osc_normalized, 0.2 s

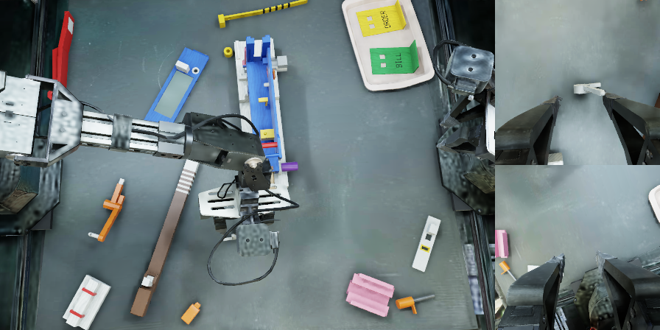R -2 -295 221, 0 43 -90, 91 -37 -18, 30. L -109 25 39, -43 11 -89, -8 98 16, 42. Camera -199 8 874, 24 0 -97, -4 -100 -1

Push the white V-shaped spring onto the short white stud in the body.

[0.000, 0.000, 0.000, 0.000, 0.000, 0.000, 0.00, -0.011, 0.008, -0.027, 0.000, 0.000, 0.000, -0.39]
